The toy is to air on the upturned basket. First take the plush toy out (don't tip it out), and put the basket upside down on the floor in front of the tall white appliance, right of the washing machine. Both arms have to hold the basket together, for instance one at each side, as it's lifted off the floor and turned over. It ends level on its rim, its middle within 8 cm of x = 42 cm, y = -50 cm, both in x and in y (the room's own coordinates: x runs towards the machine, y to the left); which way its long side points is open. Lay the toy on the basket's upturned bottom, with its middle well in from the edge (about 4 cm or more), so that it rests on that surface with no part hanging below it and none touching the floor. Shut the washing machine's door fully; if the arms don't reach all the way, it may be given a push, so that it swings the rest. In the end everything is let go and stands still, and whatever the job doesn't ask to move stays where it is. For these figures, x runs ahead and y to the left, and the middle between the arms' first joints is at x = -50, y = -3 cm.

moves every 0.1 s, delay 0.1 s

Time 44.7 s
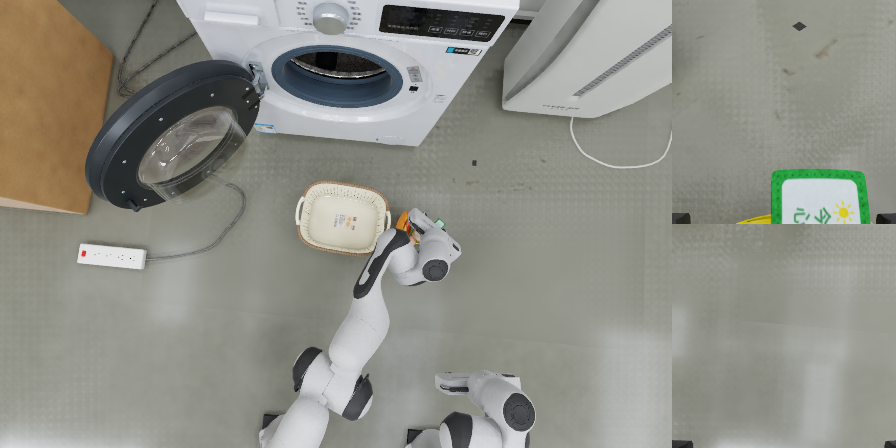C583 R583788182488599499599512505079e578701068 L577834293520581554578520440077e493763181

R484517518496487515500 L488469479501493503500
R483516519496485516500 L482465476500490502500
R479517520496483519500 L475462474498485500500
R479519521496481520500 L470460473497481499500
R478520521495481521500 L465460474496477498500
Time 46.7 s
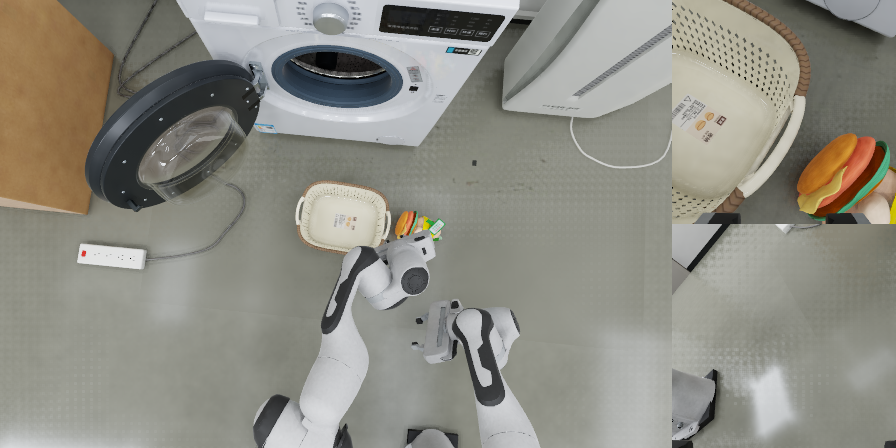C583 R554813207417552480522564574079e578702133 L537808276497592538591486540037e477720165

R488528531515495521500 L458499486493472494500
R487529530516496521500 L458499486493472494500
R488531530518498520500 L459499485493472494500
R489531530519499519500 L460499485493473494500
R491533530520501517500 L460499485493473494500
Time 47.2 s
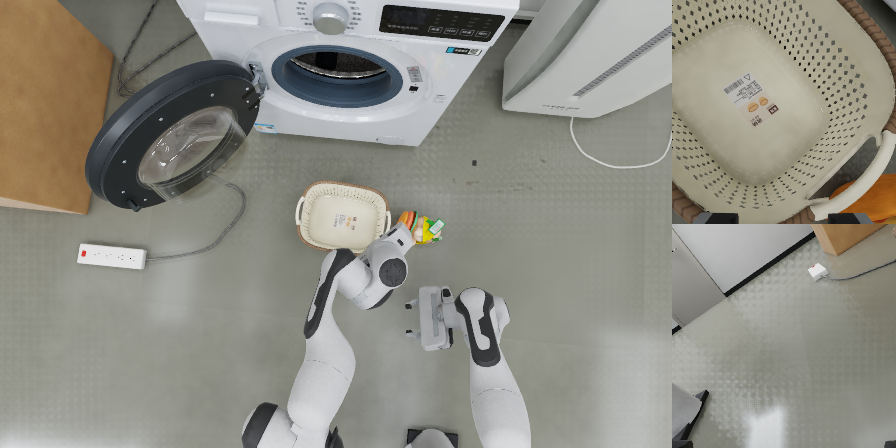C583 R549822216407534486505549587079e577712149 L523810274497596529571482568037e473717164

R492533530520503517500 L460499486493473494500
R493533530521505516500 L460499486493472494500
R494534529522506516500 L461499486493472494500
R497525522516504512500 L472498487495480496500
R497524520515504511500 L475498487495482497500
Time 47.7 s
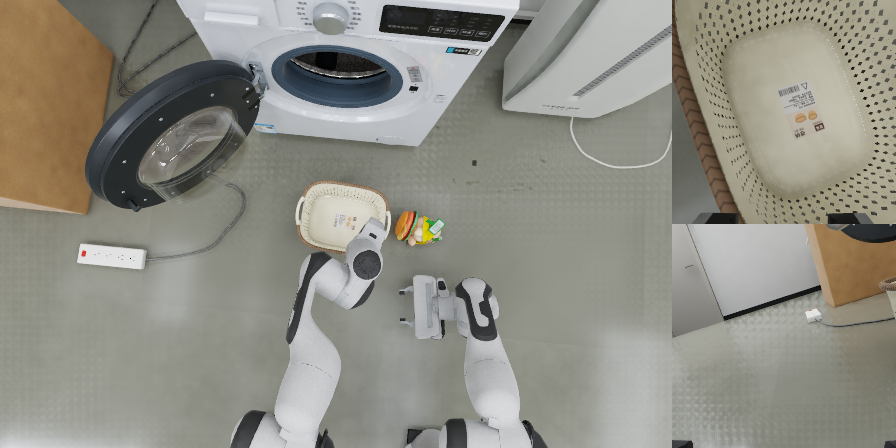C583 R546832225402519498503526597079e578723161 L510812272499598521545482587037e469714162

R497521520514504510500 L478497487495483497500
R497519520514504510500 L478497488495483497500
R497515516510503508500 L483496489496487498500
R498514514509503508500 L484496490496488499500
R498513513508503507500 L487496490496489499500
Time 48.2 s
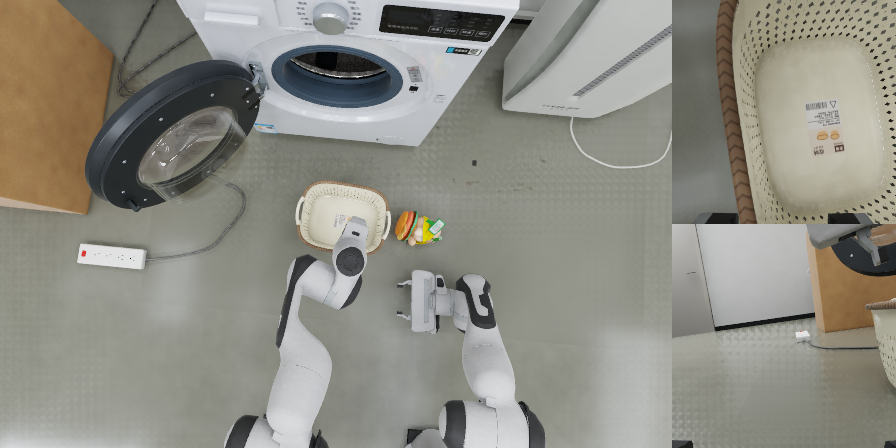C583 R546838229401511504505512599079e581730167 L503812270501599517530484594037e466713161

R498511512508503507500 L488496490496490499500
R498511512507503507500 L488496491497491499500
R498511511507503507500 L488496491497491499500
R499512511507503506500 L488496491497491499500
R499512511507502506500 L488496491497491499500
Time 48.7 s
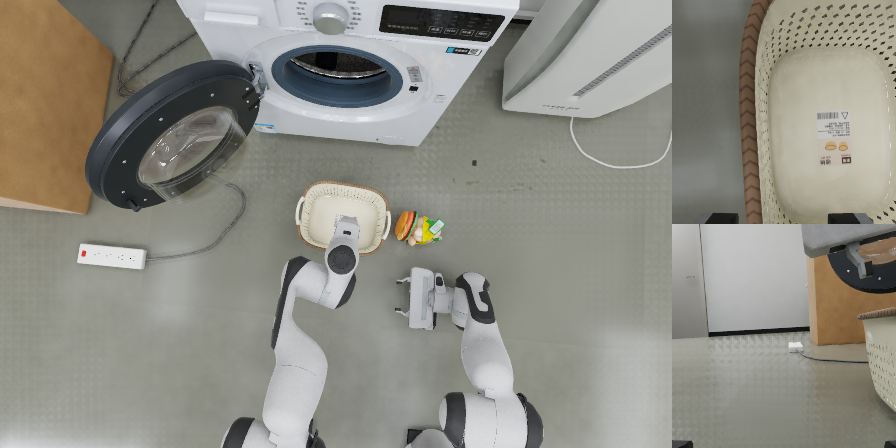C583 R545841232400505507507504600079e582735170 L499813270503599514521485597037e465713161

R499510509505502505500 L491495491497493500500
R499507508503501505500 L494495492498495501500
R499505506502501504500 L497495492498496501500
R499503505501501503500 L498495492498497501500
R499502505501501503500 L498495492498497502500
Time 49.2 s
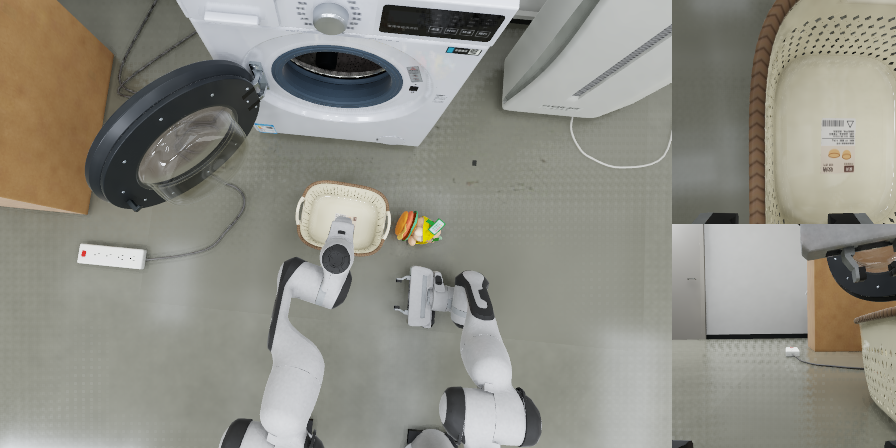C583 R545843233400503508508500600079e583738171 L498813270504599514517486598037e464712160

R499502504501501503500 L498495492498497502500
R500503504 L499495493
R500503503 L499496495
R501503501 L500498497
hold
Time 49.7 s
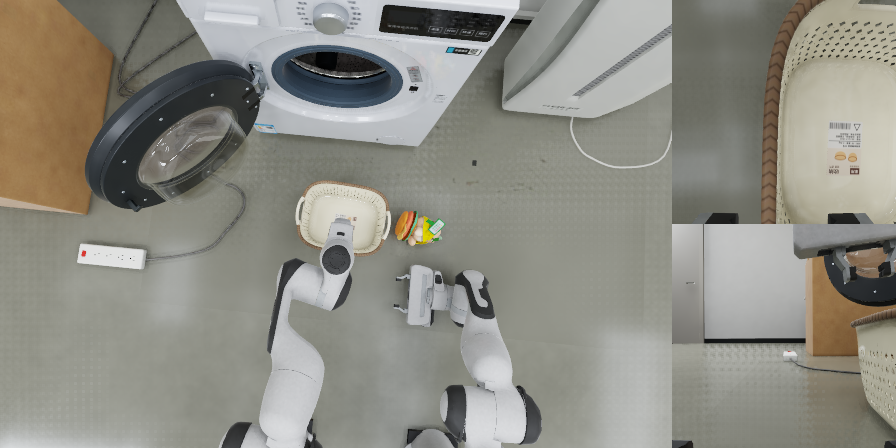C583 R545843234400500509509500600079e584739172 L497811267502599512514488598037e464711159

hold
R499498500 L500502502
R499498500 L500501502
R499498500 L500501503
L500501503
L500501502
L500501502
L500501502
L500501502
L500511502
L500521502
L500531502
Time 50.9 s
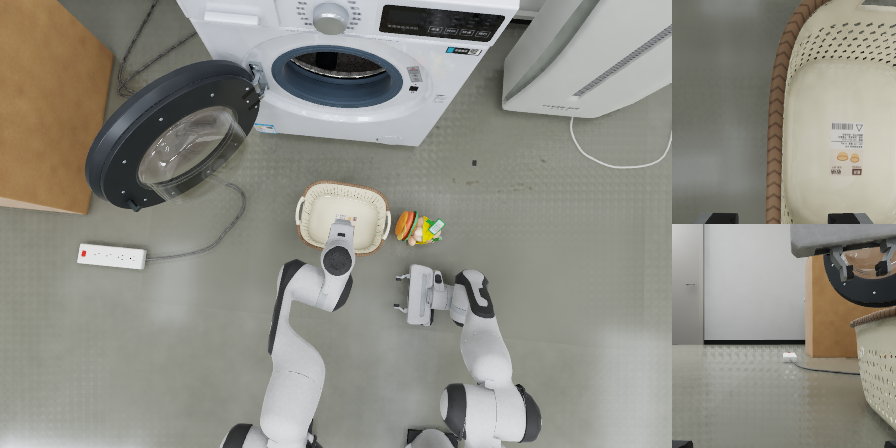C583 R545844234400499508508500600079e584740172 L497812267501599511514488598037e465712159

L500538502
L501540503
L501539503
L501533504
L501527504
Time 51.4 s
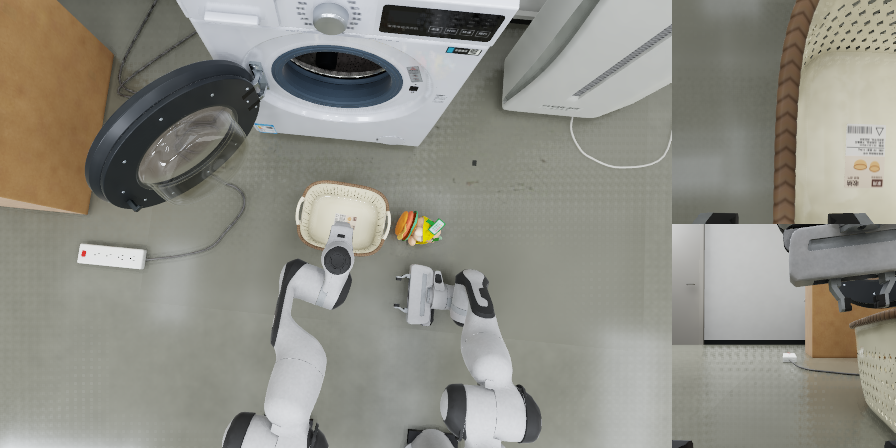C583 R545843235400499508508499600079e584740172 L497825266501599511514489598037e465715163

L501517504502500499469
L501510503502500499469
L501504503502500500481
L501503503502500500495
L501503503502500500495
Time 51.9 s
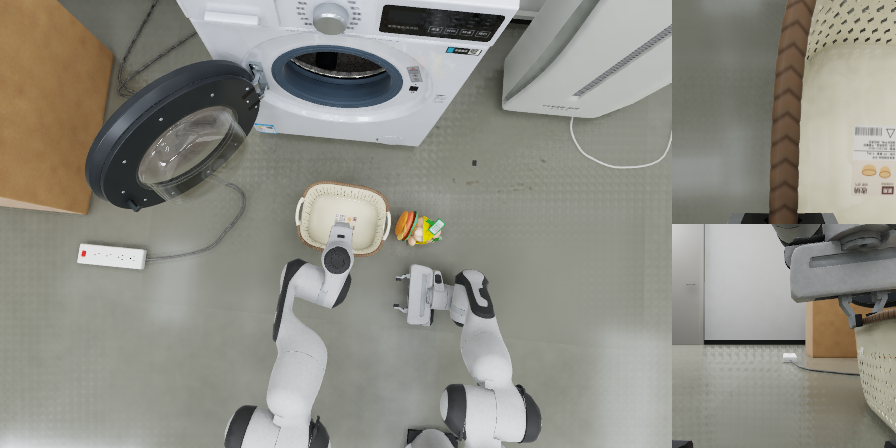C583 R545843234400499508508499600079e584740172 L497828267502599511514489598011e466717165

L501503503502500500495
L500503491
L499503479
L497503466
L496502455499499500490
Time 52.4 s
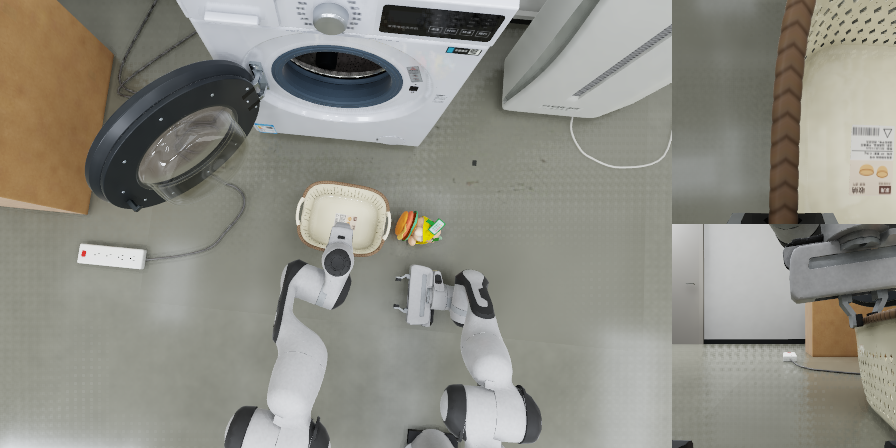C583 R545843234400500508508500600079e584740172 L497829266502599514514486598012e466716164

L495502447
L494499444
L493498443498499501490
L492497444
L491496445499498500490
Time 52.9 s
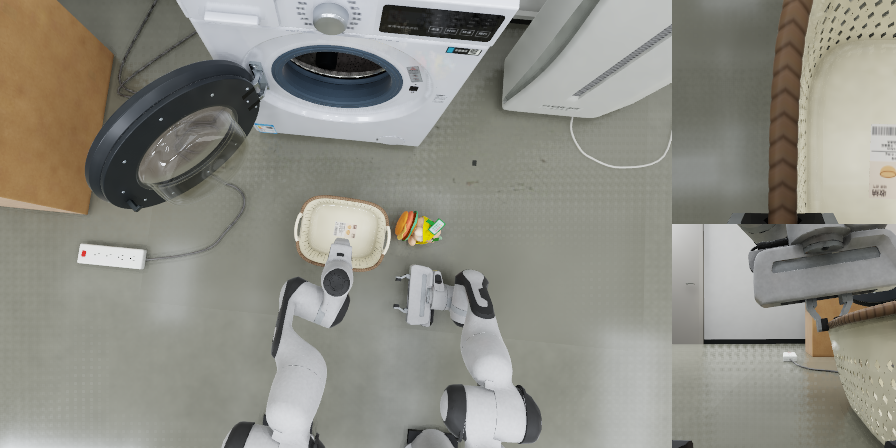C583 R545843234400500508508500600079e584740172 L497830251502599513513487598011e465710157

L491496446
L490495447
L491495447
L491494447499499501490
L492494448
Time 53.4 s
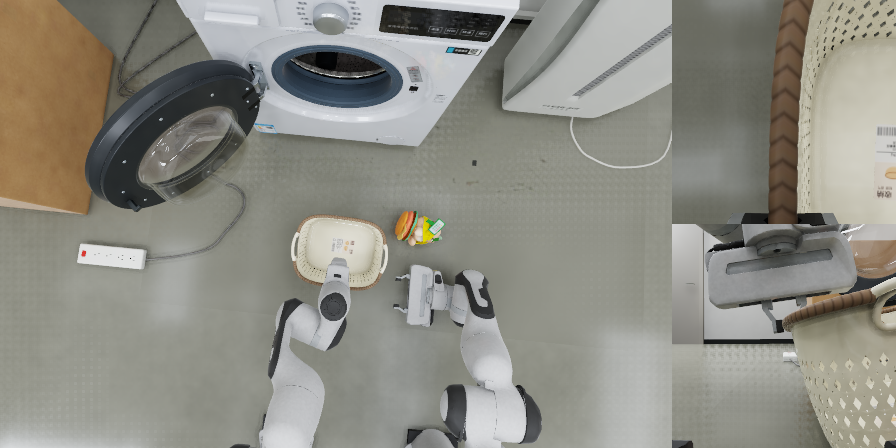C583 R545843234400500508508500600079e584740172 L495830236502599513512487598011e464705148

L492494448499498501490
L492494449
L491494449
L491494449
L490493449
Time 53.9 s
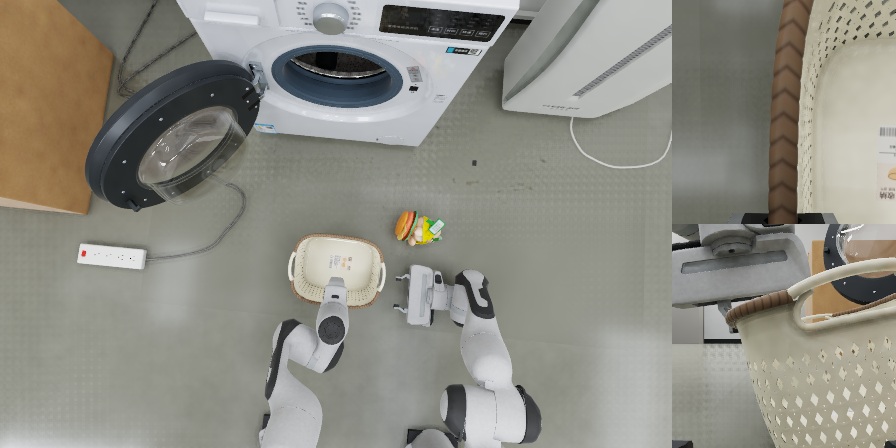C583 R545843234400500508508500600079e584740172 L493831221501599513511487599011e463700139

L490493450500499500490
L492493462500499500527
L494493474500499500527
L496493485500499500525
L498494491
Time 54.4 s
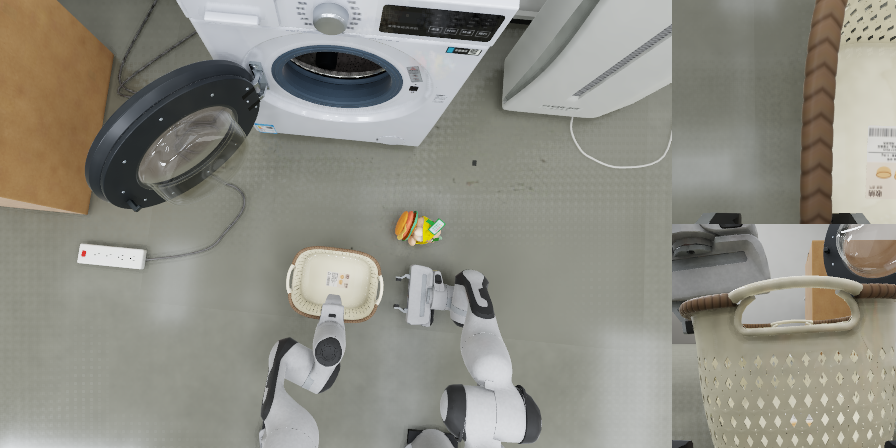C583 R545843234400500508508500600079e584740172 L491830210501599512510488599041e461698132

L499494494
L499495494
L499495495
L498495495
L498496497
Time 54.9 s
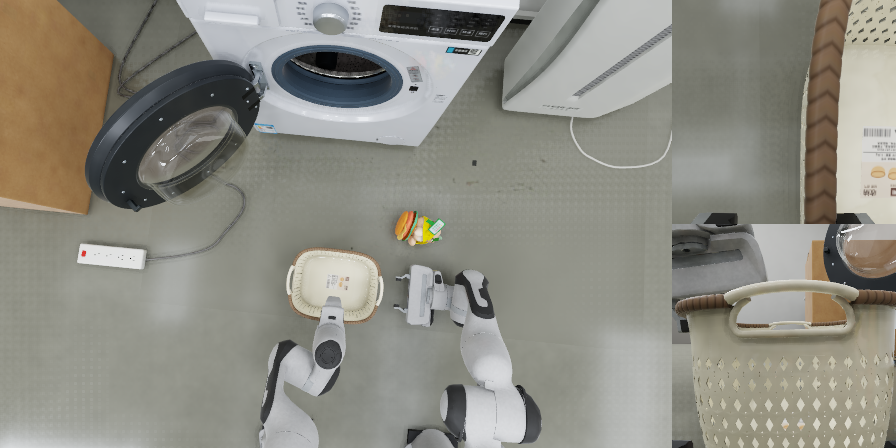C583 R545843234400500508508500600079e584740172 L492830209501599513510487599038e461697129

L497477499500499499500
L496459501499499498500
L491452506499501495462
L487451510500504491462
L480464515501505487476
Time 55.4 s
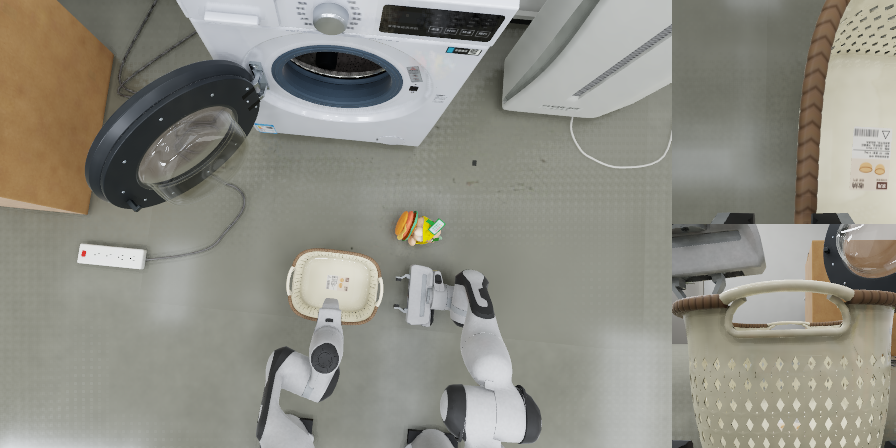C583 R545843234400500508508500600079e584740172 L490818209505599512508487599001e458696120

L475480519501506483500
L472495521500507481500
L471504523499507480500
L471507526499507479500
L472507530500507479500
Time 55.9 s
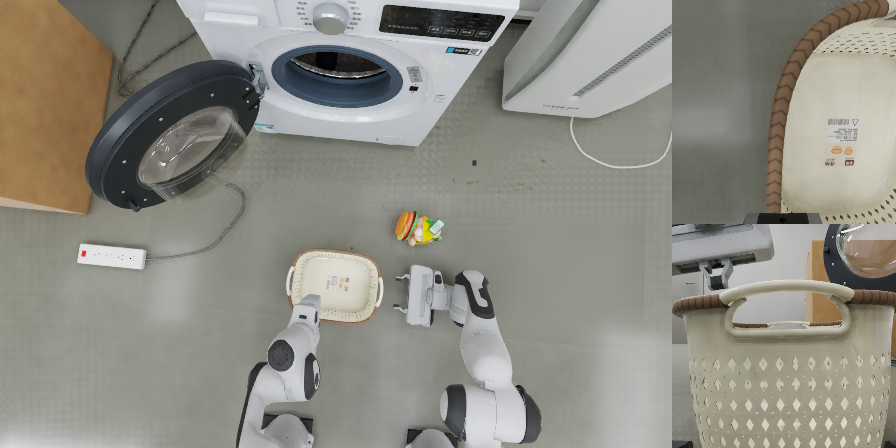C583 R545843234400500508508500600079e584740172 L479812212531594513509484598000e452695115

L471508535500508480500
L470510538500507481500
L468512540500507481500
L465514540500507481500
L461516540500507481500
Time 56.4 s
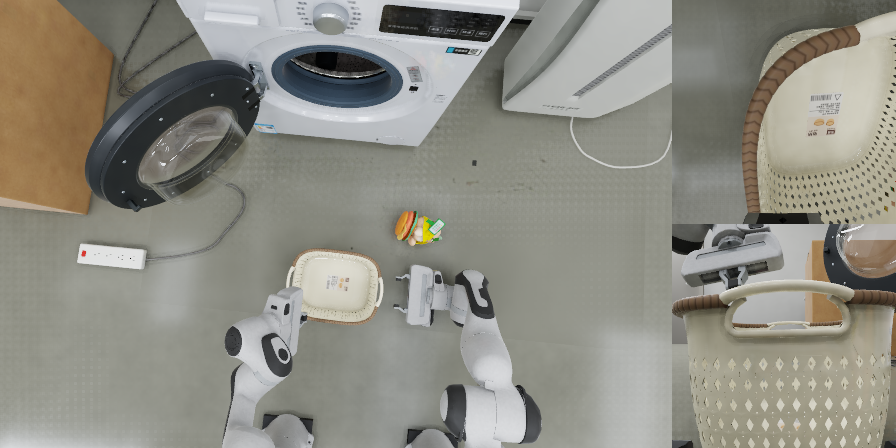C583 R545843234400500508508500600079e584740172 L471810219559580510511480597000e450696123

L459517540500506481500
L458518540500506481500
L458519540500506482500
L458520539500506482500
L457522538500506482500
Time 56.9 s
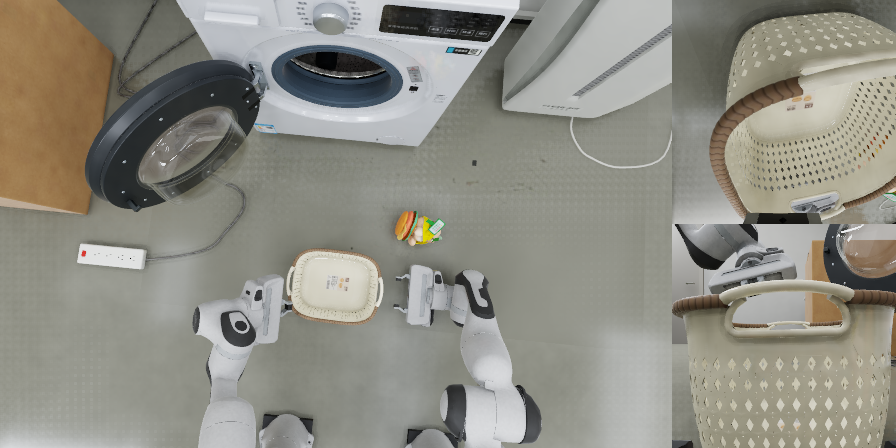C583 R545843234400500508508500600079e584740172 L459809227580560506511476597000e449701139

L459525537500506481500
L460527535500506482500
L464532532500506483500
L469536530500506483500
L475541526500506484500
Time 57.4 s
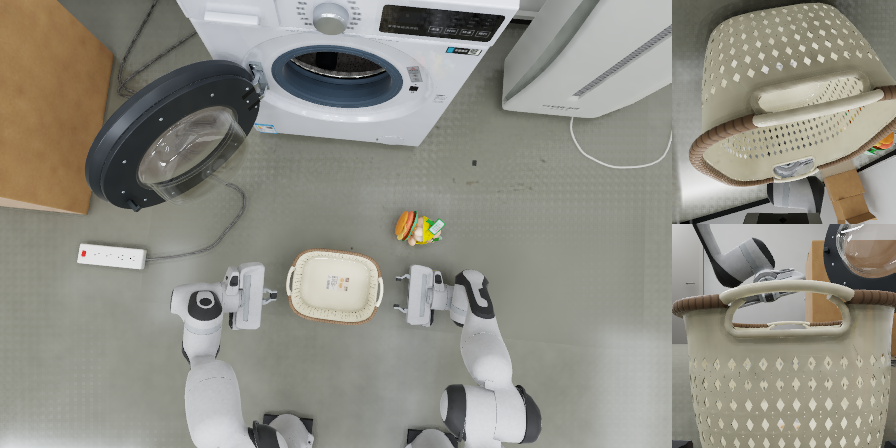C583 R545843234400500508508500600079e584740172 L448811235593537502509473596000e444711158

L480545523500506485500
L485550520500506486500
L489553517500505487500
L493557515500505487500
L496559512501504488500
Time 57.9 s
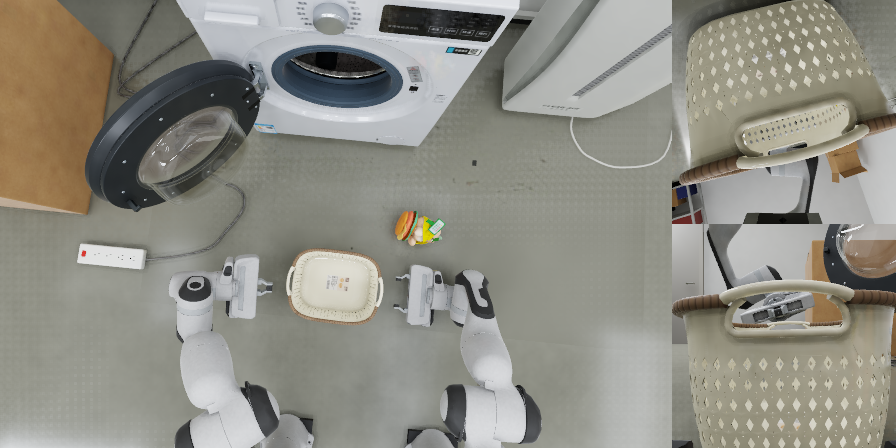C583 R545843234400500508508500600079e584740172 L445820239598519497509471595000e438725172

L497558510501504489500
L497554509500503490500
L496549508500503491500
L494539506500502494500
L494536505501502495500
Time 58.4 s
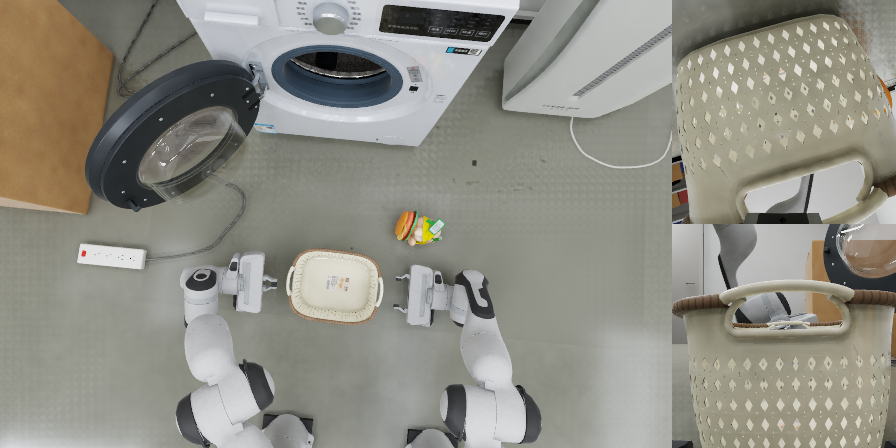C583 R545843234400500508508500600079e584740172 L447832241600507493508470595000e433737179

L494533504501501496500
L495532504501501496500
L495532503500501496500
L495533503500501496500
L495533502500501496500
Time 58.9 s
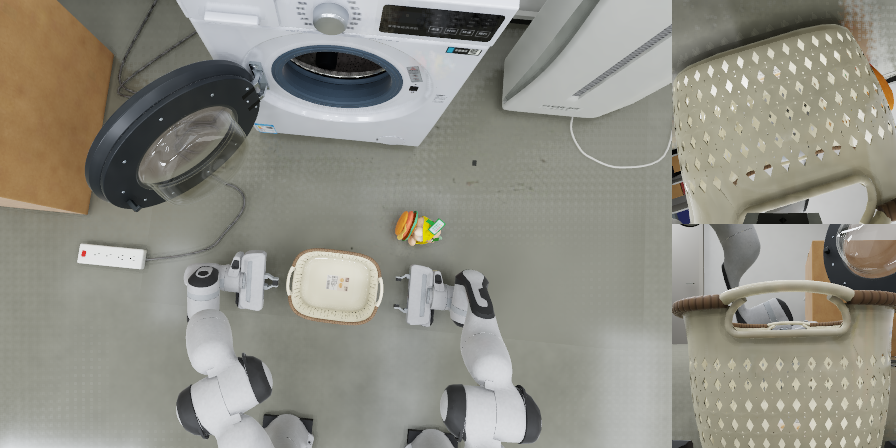C583 R545843234400500508508500600079e584740172 L448835242600503492508470595000e431743182

L495534502501501496500
L495531502501501497500
L494528502
L494525501
L494524501
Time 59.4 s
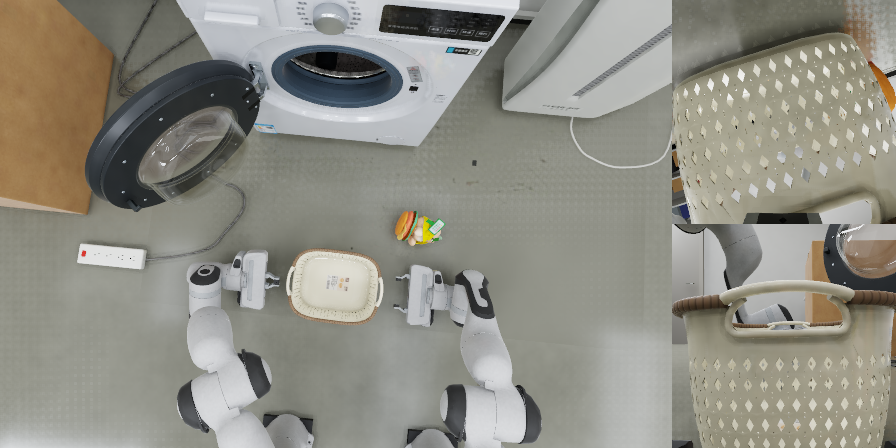C583 R545843234400500508508500600079e584740172 L448838242600500491508469595000e430746183

L494523500
L494523500
L495522499
L496520499
L498515498
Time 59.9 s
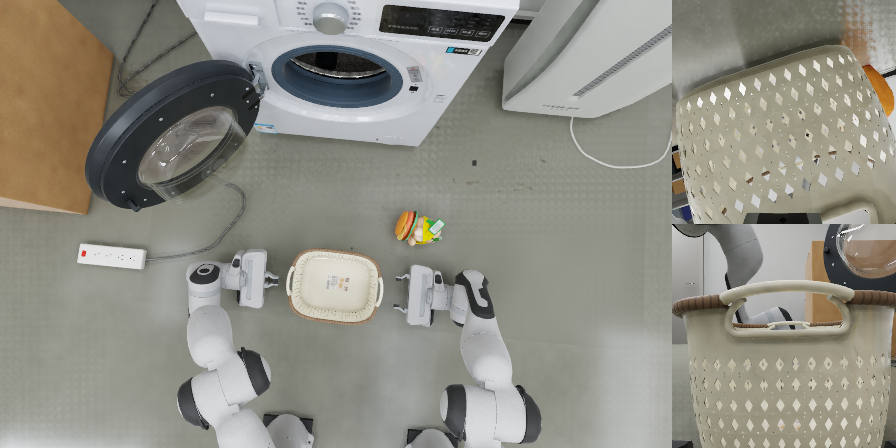C583 R545843234400500508508500600079e584740172 L446842243600500491508468594000e429749184

L500508499
hold
L501497500
L501495500
L501495499
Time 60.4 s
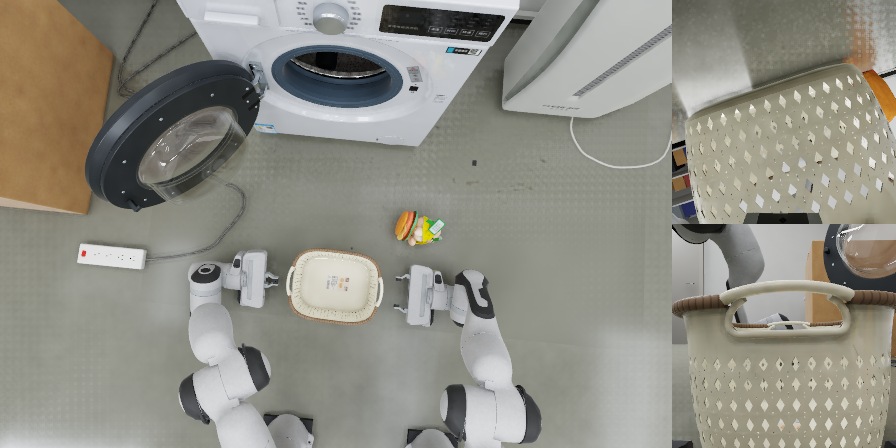C583 R545843234400500508508500600079e584740172 L446845243600499491508468594000e428753185

L501496499
L501496498
L501496498
L501497498
L501498498
L502499497
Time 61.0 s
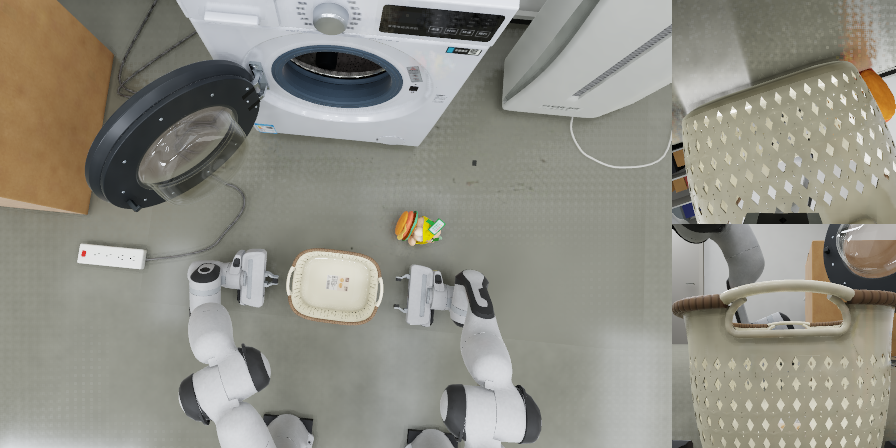C583 R545843234400500508508500600079e584740172 L446844243600499491508468594000e428752185

L502500497
L501500497
hold
hold
hold
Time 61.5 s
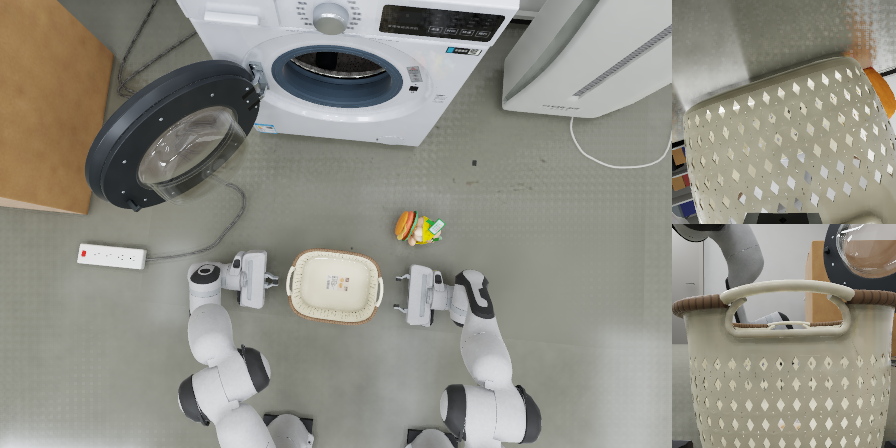C583 R545843234400500508508500600079e584740172 L446843242600499491508469595000e429752184

L500502501
L500502501
hold
hold
hold
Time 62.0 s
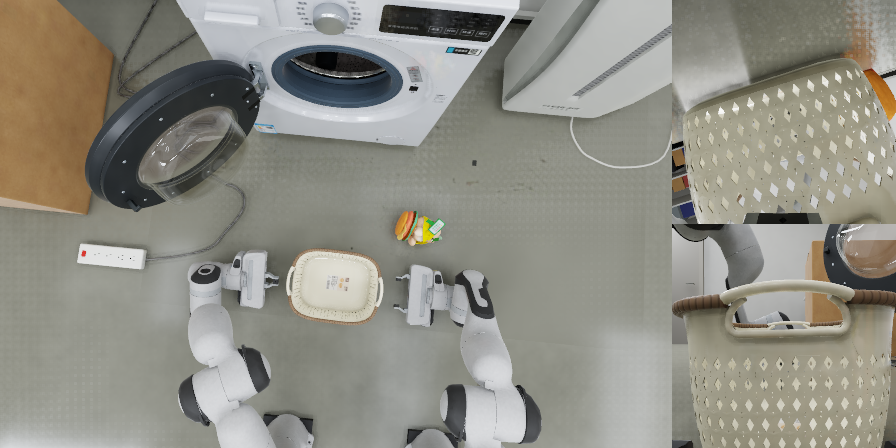C583 R545843234400500508508500600079e583740172 L446843242600499491508469595000e429751185

hold
R491500502 L508501501
R481500503500501500500 L517501502
R472500505 L525500503500502500500
R465501505500501499500 L531500503
R463502505 L532499504
R464503505499502498500 L532498504500500499500
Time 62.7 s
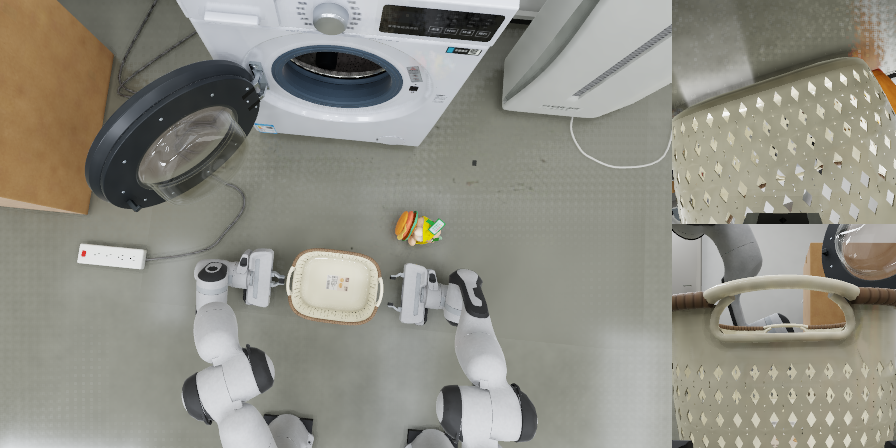C583 R537843236400499510510499600079e580740172 L454844243599501488511469594000e432751185

R469502504 L527497502
R474501503 L524497501
R480501502 L519497501499497499500
R483500502 L516497501500497499500
R489500502 L511497502500497498500
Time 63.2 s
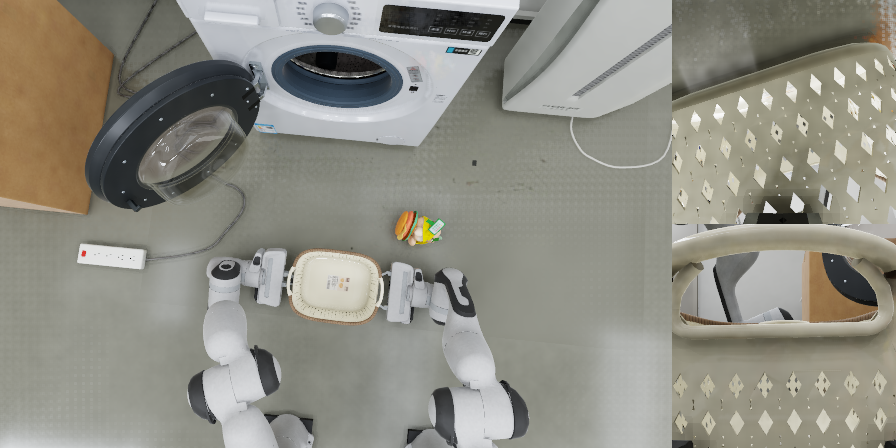C583 R528843237401499510510500599079e577740172 L462844243599502486514469594000e435749185

R492500502 L509497502500497498500
R492498502 L509495501500497497500
R492496502 L509493502500497497500
R492490502 L509487502500498497500
R492484502 L509481502500498497500
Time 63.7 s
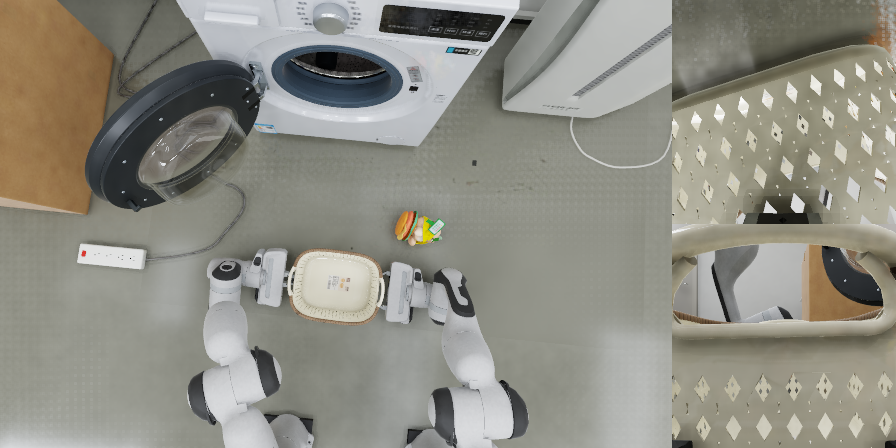C583 R528843237401499511511500599079e577739172 L462844243599502487513469594000e436747185

R492472501 L509470501500498497500
R492460501 L509461501500498497500
R492448500 L509452500500498497500
R492440497 L509445499500498497500
R492451494 L509457497500499496500
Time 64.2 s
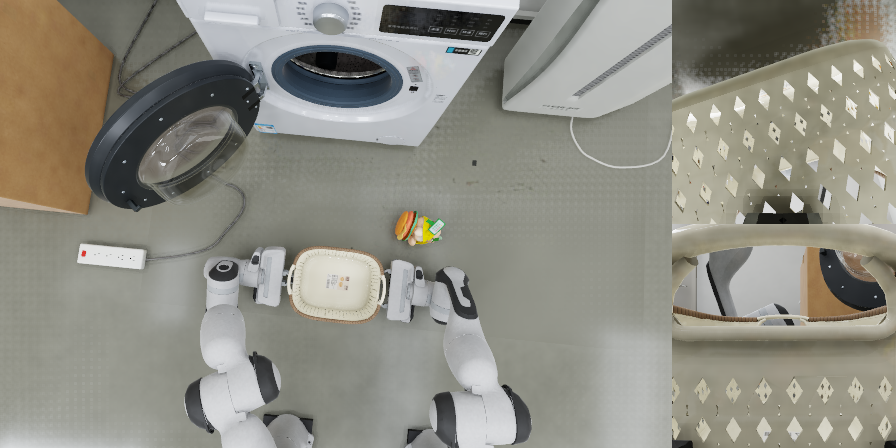C583 R528835239401498511511500599079e577735170 L462833244599503488512469594000e436741182

R492466492 L509472495500499496500
R491481490 L509486494499500496500
R491491490 L509495495499500496500
R490494491 L509498496499500496500
R490494492 L509498497499500496500
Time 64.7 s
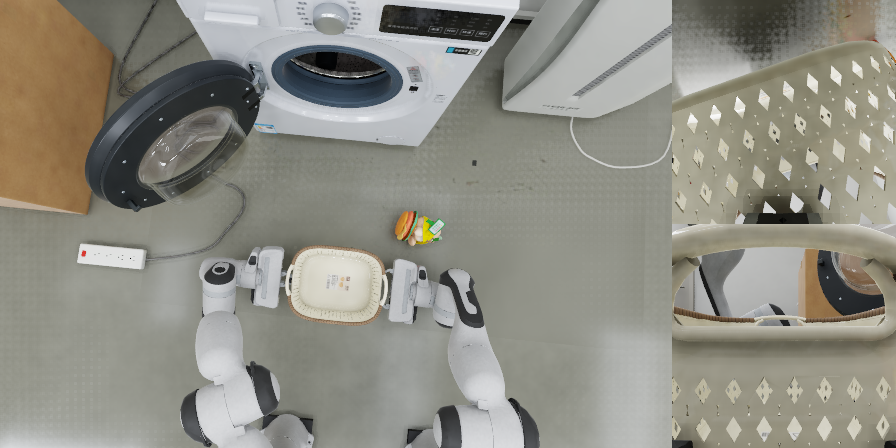C583 R528828239401499512512500599079e577729166 L462827244599503489511469594000e437735179

R490492494 L509497498500500496500
R490491496 L509496499500500496500
R491490496 L509496500500500496500
R491490496 L509496500500500496500
R490490496 L509496500500500496500
R490490496 L509496500500500496500
R490491496 L509496500500500496500
R491491496 L509496500500500496500
R500486495493499500500 L518491499492500497500
R509482493485500502500 L527487498484501499500
R517477491478500503500 L536482497478501499500
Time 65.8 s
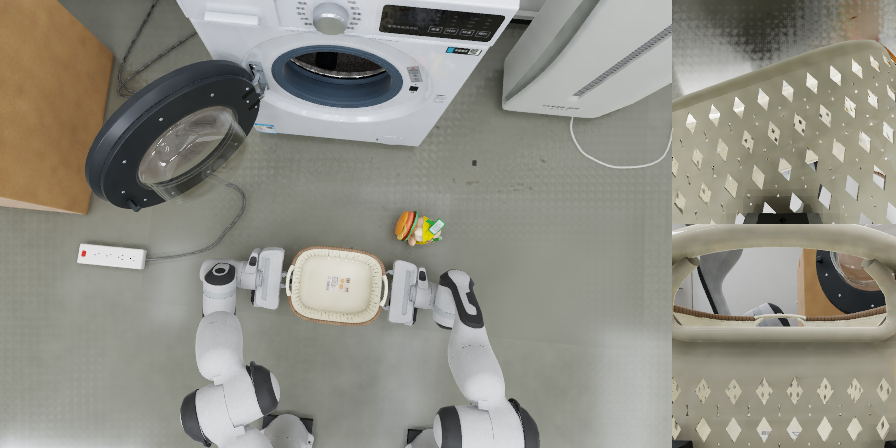C583 R529828238401499513513506599079e578728165 L463827243599502489511476596000e437734179

R523474489475499503500 L542479497476501500500
R525473487474499503500 L545478496475501502500
R525473487474499503500 L545478496474500503500
R524474486474499504500 L544479495474500503500
R522475485474498504500 L543479495474500502500
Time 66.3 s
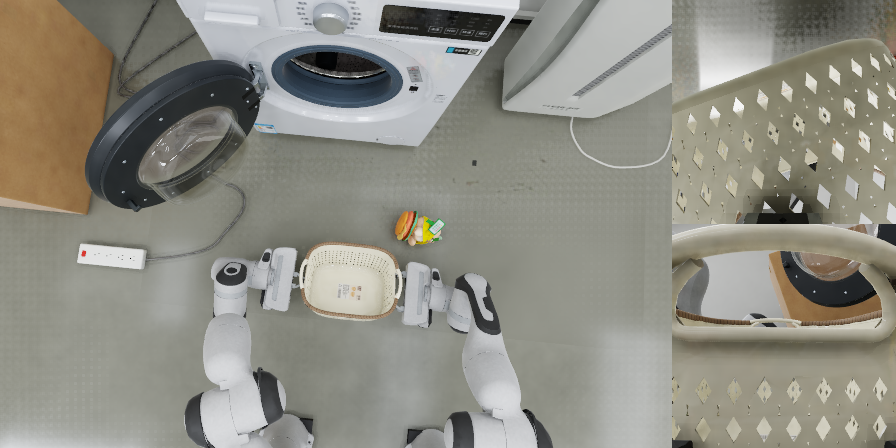C583 R541822237401499515514539591079e583724162 L475821243599502487513509599000e441730177

R522478485474498504500 L543480494474500502500
R523480485474498503500 L543481495474500502500
R524482485474498503500 L545483495475500502500
R525484484474498504500 L546484495475500502500
R526487484475498504500 L547486495475500502500
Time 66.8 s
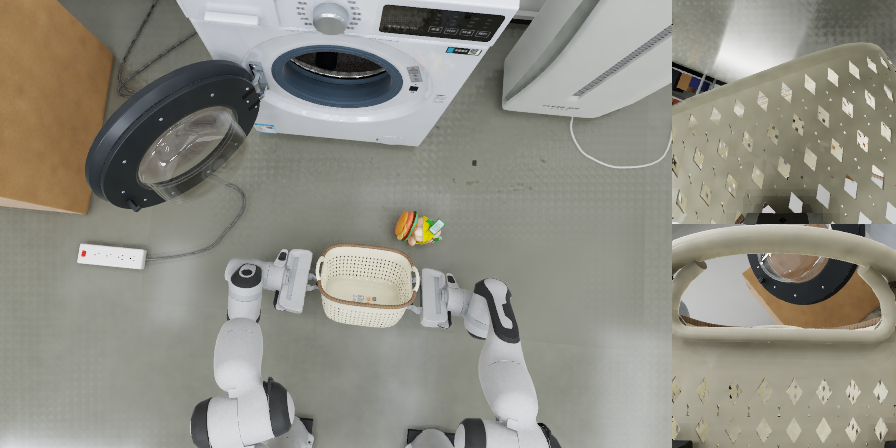C583 R553817235401499517511568573079e587721159 L487817241599502485513542590000e447725174

R527489484475498504500 L547487495476500503500
R528492484476498504500 L548488495476500503500
R529494484476498504500 L548489496477500503500
R529495484476498504500 L549490496477500503500
R530496484476498504500 L549491497477500503500
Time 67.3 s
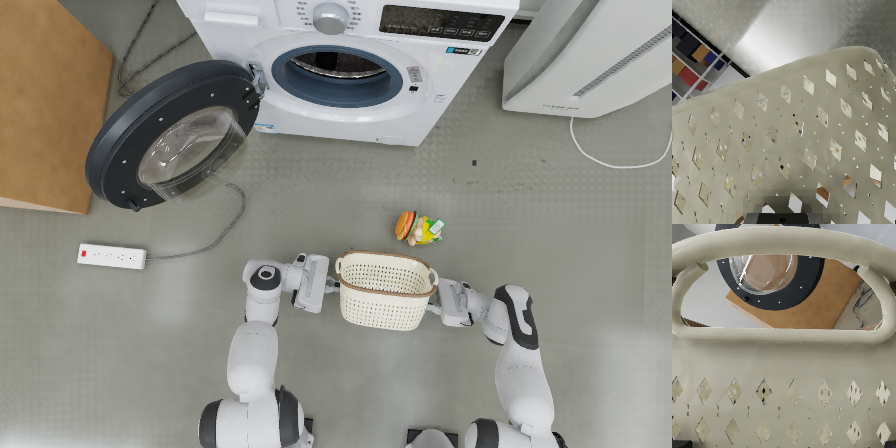C583 R567816232402498519507588548079e592720157 L501816239599503483510569572000e452723172

R530497485476498505500 L549491497477500503500
R530497486476497505500 L548491497477500502500
R530498487476497505500 L548491498477499503500
R530498488476496506500 L548492498477499503500
R530498489477496506500 L548493498477499503500
